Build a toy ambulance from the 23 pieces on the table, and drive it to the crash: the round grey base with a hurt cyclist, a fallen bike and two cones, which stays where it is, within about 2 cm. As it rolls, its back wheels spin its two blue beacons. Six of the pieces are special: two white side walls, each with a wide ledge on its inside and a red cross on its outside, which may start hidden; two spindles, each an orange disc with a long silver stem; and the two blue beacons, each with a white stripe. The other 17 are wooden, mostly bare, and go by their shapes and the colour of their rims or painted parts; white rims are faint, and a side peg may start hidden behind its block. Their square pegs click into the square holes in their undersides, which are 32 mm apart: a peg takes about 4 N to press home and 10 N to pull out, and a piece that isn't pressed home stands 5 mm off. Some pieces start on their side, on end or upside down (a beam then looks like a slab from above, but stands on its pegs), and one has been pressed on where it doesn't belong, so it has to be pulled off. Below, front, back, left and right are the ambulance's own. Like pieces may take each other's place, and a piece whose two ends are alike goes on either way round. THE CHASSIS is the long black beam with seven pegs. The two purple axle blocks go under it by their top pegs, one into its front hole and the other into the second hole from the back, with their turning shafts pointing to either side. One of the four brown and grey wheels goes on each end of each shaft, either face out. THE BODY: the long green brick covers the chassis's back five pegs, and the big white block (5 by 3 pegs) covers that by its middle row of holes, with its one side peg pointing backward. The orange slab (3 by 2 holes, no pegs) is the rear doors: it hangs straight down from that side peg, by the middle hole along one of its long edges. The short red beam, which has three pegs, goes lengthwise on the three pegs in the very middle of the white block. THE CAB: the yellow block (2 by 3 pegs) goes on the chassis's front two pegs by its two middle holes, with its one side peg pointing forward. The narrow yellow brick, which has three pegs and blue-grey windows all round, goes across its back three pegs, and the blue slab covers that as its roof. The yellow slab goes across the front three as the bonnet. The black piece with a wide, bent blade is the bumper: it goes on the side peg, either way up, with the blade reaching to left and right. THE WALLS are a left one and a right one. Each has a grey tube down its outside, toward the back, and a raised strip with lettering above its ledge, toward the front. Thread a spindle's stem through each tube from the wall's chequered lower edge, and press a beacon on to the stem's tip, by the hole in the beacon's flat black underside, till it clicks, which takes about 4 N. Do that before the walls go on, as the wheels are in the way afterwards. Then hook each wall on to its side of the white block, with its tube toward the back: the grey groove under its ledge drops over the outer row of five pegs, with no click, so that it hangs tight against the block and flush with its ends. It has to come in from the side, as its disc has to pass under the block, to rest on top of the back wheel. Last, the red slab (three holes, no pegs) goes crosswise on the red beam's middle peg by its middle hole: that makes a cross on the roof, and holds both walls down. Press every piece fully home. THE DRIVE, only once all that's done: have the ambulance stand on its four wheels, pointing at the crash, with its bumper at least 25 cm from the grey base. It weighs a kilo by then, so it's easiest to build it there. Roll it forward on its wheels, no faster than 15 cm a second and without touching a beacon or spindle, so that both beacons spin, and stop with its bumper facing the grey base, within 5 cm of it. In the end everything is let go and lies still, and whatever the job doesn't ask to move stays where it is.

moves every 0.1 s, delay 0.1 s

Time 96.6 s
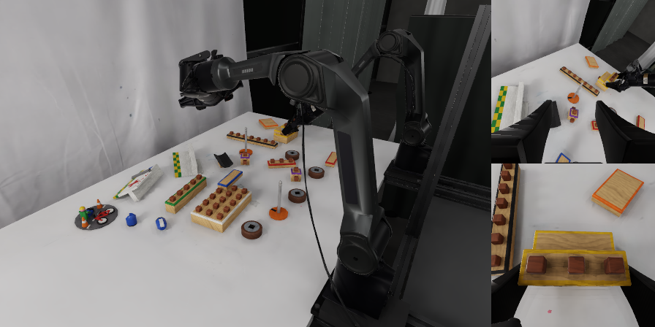C528 R547616537443570543560499580095 L483558452511542590594467504048

R502501500
hold
hold
R505514495498500497490
R508526491497500494490
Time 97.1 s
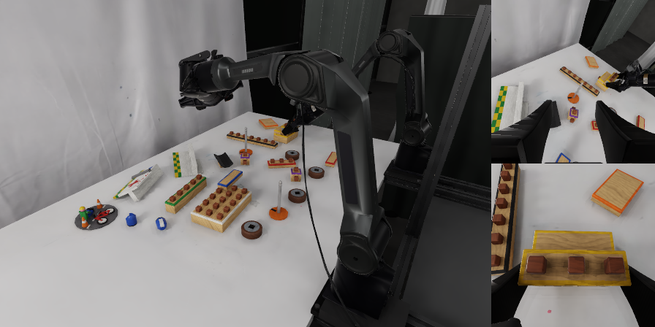C528 R547616537443570543560499580095 L483558452511542590594467504048

R514534487495500491490
R520542482492500488490
R527549477489499484490
R533556473486499481490
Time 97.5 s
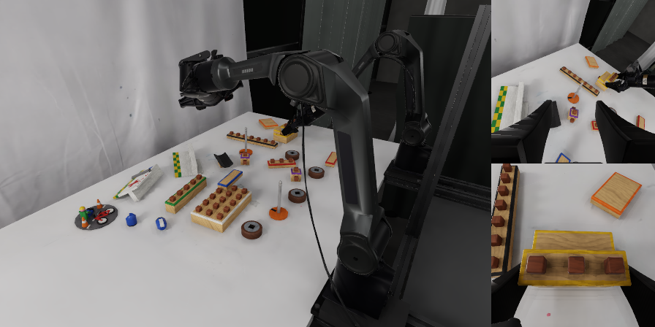C528 R547616538442568545560499580095 L483558452511542590594467504048

R538562469484499478490
R536559471485499479490
R536557471486499479490
R542564466484500476490
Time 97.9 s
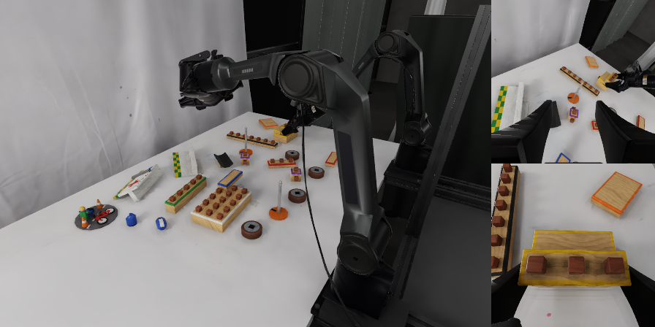C528 R547616538442568545560499580095 L483558452511542590594467504048

R542564466484499476490
R541562467484499477490
R542562467483499477490
R542562467483499477490
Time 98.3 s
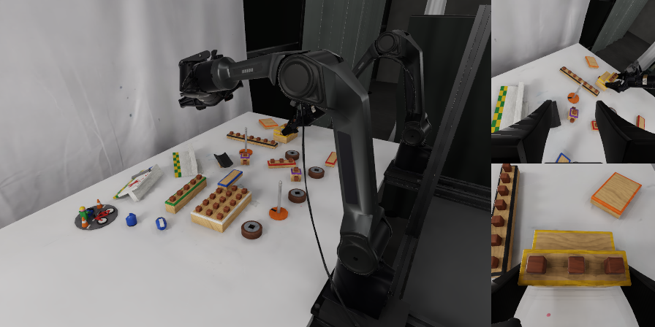C528 R547616538442568545560499580095 L483558452511542590594467504048

R541562467484499477490
R541562467484499477490
R541562467484499476490
R542562467484500476490
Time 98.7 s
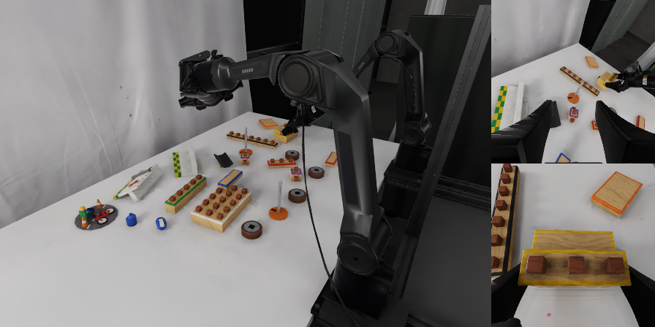C528 R547616538442568544560499580095 L483558452511542590594467504048

R542562467484499476490
R541562467484499476490
R541561467484499477490
R542562467484499477490
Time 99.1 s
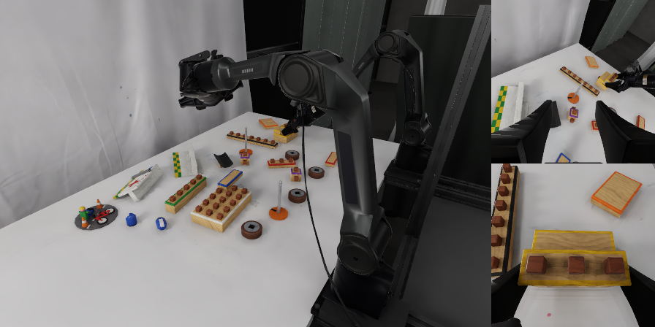C528 R547616538442568545560499580095 L483558452511542590594467504048

R542562467484499477490
R500500500500500500490
hold
R504510496498500497490
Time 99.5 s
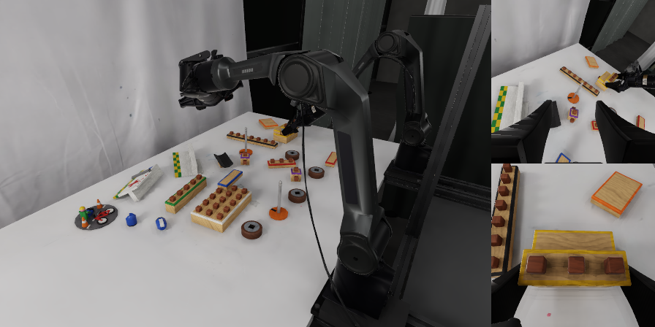C528 R547616538442568544560499580095 L483558452511542590594467504048

R507513494497500496490
R507516493497499494490
R507518492496499493490
R507518492496499493490
R507518492496499493490
R507518492496499493490
R507518492497499493490
R507518492496499493490
R507518492496499493490
R507518492496499494490
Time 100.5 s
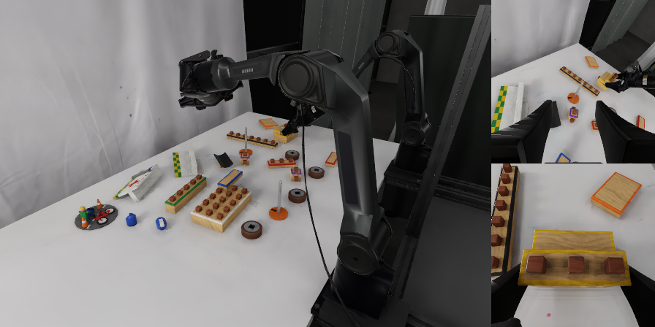C528 R547616538442568545560499580095 L483558452511542590594467504048

R507518492496499494490
R511526489494499491490
R516534486492500488490
R522542481489500485490
R527550477488499482490
R534557473486499479490
R540564468483499476490
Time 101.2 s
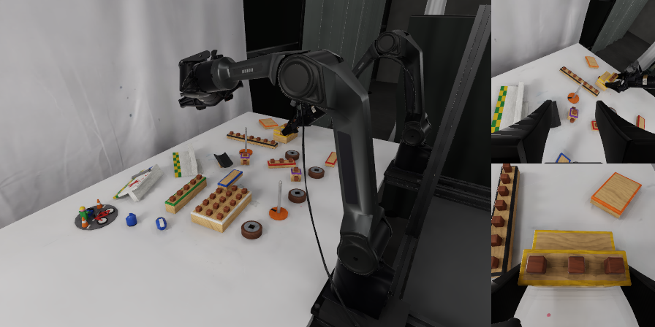C528 R547616538442568545560499580095 L483558452511542590594467504048

R538562469484499477490
R537559471485500478490
R536557471485499478490
R536557470485499478490
R537557471485500479490
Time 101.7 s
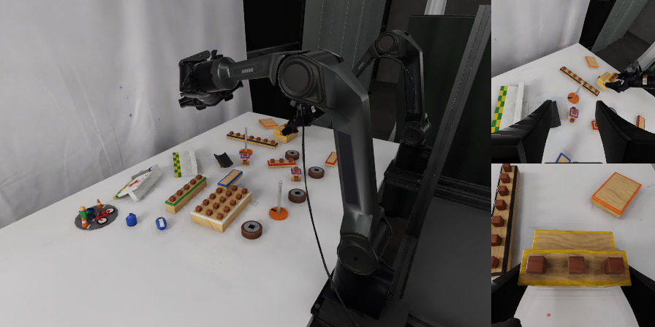C528 R547616538442568545560499580095 L483558452511542590594467504048

R537557471485499479490
R536557471485499479490
R536557471485500479490
R537557471485499479490
R536557471485499478490
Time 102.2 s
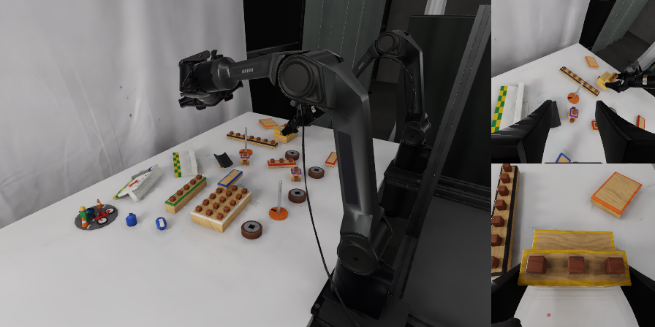C528 R547616538442568545560499580095 L483558452511542590594467504048

R537557471485500479490
R536557471485499479490
R536557471486499478490
R500500500500500500490
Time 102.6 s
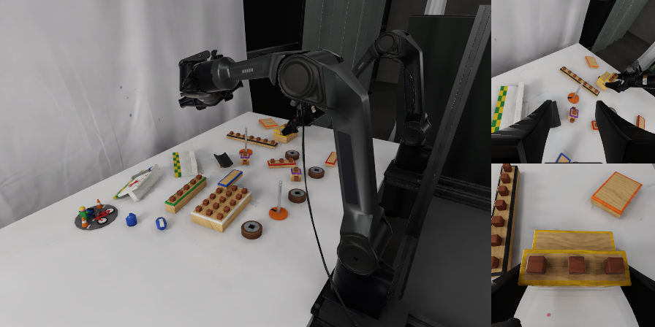C528 R547616538442568545560499580095 L483558452511542590594467504048

hold
R504510497497500498490
R507513495496501496490
R507513495496501496490
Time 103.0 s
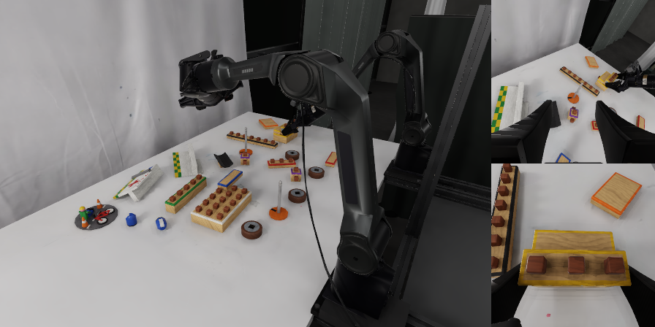C528 R547616538442568545560499580095 L483558452511542590594467504048

R506515494496501495490
R506517493495500494490
R506517493495500494490
R506517493495500494490
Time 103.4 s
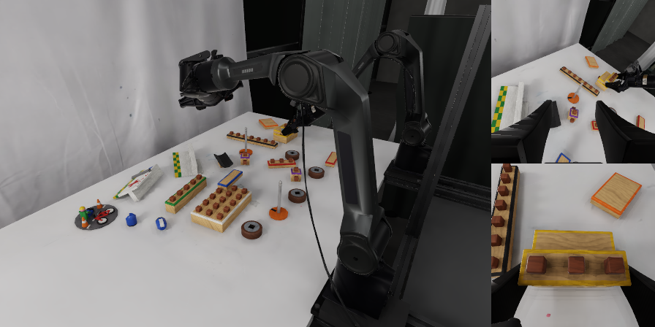C528 R547616538442568545560498580095 L483558452511542590594467504048

R506517494495501494490
R506517494495500494490
R506517493495500494490
R506517493495500494490
R506517493495500494490
R506517493495500494490
R516525485491500489490
R525533477487500483490
R530540474486500481490
R536550470485500478490
